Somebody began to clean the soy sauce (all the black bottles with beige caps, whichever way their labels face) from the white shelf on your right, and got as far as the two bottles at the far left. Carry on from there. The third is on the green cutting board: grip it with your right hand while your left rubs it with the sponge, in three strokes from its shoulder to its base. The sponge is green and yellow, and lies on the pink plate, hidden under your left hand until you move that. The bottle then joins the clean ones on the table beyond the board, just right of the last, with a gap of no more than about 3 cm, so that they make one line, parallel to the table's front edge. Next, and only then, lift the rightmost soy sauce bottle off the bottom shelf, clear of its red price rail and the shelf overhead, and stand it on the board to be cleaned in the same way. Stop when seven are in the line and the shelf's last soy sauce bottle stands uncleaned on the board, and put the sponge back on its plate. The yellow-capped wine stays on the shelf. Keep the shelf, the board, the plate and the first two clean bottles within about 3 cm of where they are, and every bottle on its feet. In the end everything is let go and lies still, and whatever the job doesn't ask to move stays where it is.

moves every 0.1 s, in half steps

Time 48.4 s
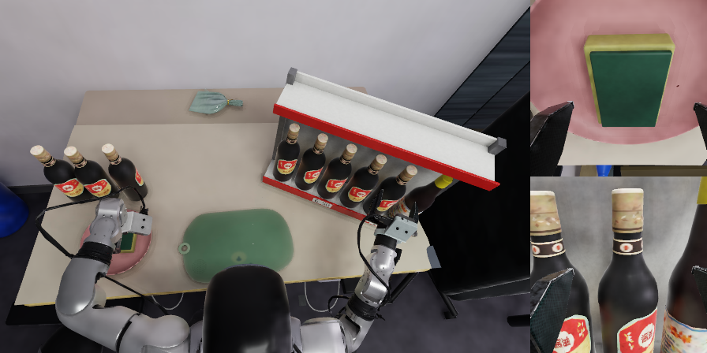C561 R596660329538481591592500462081e562690253 L414702311479598498506499400081e425654266

R521482551 L460534500
R529486566 L458548500
R529498566 L470548498
R523504553 L482540501
R518504543 L488532501
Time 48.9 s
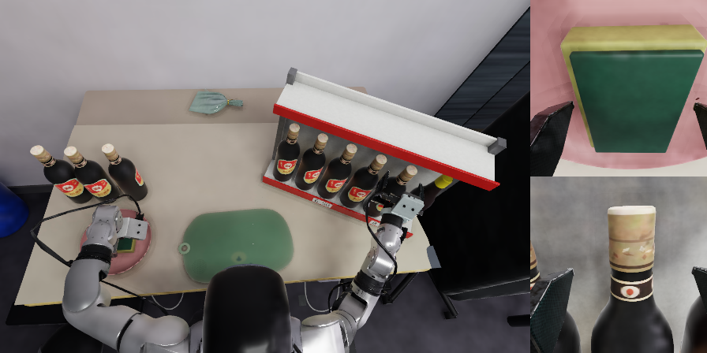C561 R601657341538481590592501461081e565686263 L409711310480598498506499400081e426658266

R509504524 L492518500
R501500512 L492506500
R498496504 L494500500
R498492502 L494498500
R498492502 L496498502
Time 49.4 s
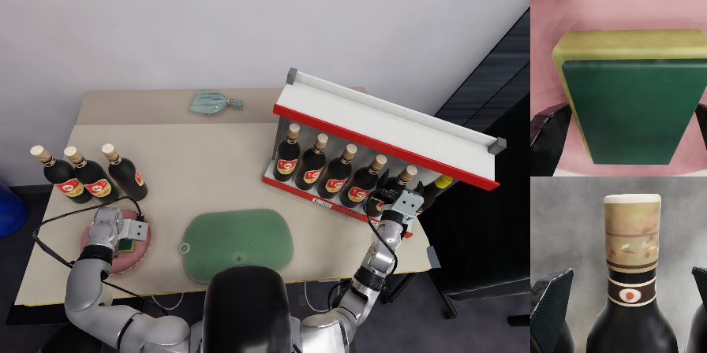C561 R603659344538482591592501461081e565684265 L409714310480598498506499400081e426659267

R498492502 L494498500
R498492502 L494498500
R498492502 L494498500
R498494502 L494498500
R498496502 L494498500
L494498500
L494498500
L494498500
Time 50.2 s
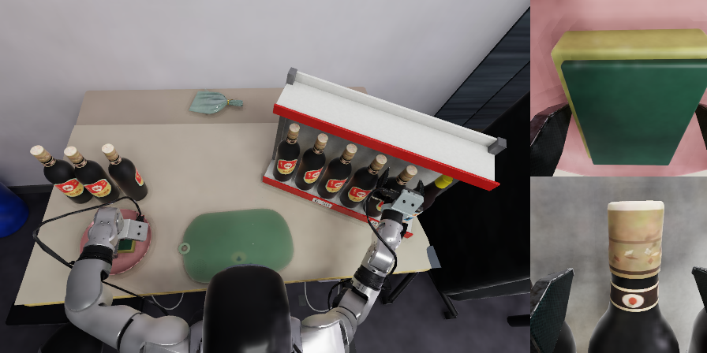C561 R602658344538481591592500461081e565684266 L409714310480598498506499400081e426659267

R500498500500500500460 L494496502502496500460
R500498500500500500460 L496496502502496500460
R500500500500500502460 L498496502502498500460
R500500500500500502460 L500496502502500500460
R500500500500500500465 L500498502502500500460
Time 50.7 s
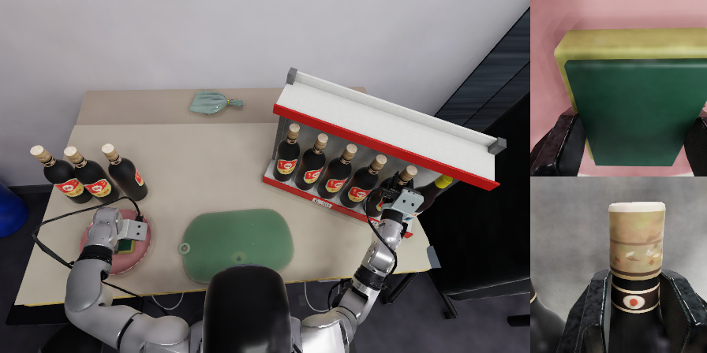C561 R602658344538482591592500461029e565684266 L408714310479598498507499400056e426659267

R500500500500500500472 L498498502502500500460
R500500500500500500473 L498496502
R500500500500500500473 L498496502
L498496502
L498496502
L504462502500498500490
L510426502502496498490
L542424508507486488490
